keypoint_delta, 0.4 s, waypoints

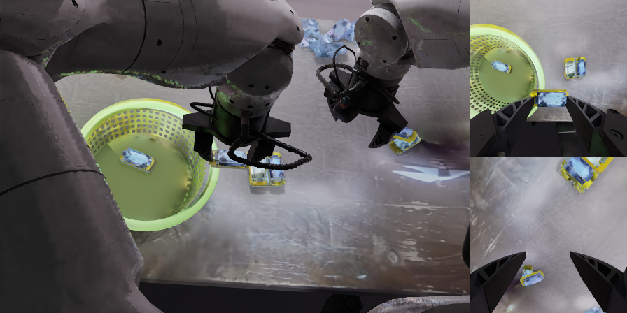R 319 780 514, 8 100 -5, -68 9 73, 75. L 87 725 405, 0 100 0, 100 0 -1, 60. Camera 853, 11 87 49, 99 -13 0

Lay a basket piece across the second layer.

R555504541565472520529509478 L578548511483499505520499493
